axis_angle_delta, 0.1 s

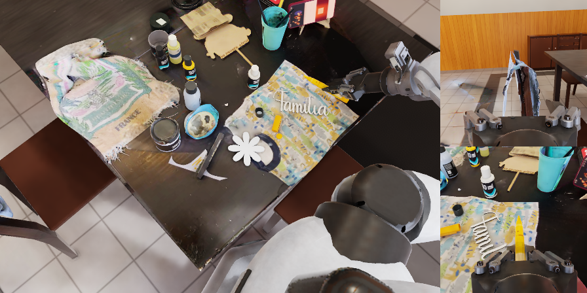R 153 -585 47, 69 1 -72, -2 -100 -3, 16. L 538 329 180, 93 -27 -25, -28 -96 0, 90. Camera 137 9 876, 20 -32 -93, -85 -52 0

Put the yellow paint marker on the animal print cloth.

right position: -1.3 6.6 -0.6; rotation: -0.12 0.12 0.99 9.7; gripper: 0.0
